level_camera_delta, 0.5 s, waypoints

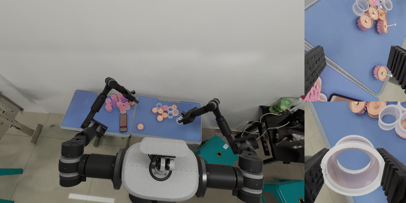R 242 1148 500, -54 84 5, 55 31 78, 47. L -122 1136 671, 61 79 -7, 46 -42 -78, 67. Camera 1301, 1 87 50, 100 -1 0

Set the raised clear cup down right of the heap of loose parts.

R581569470486532439496 L458533556528551560499
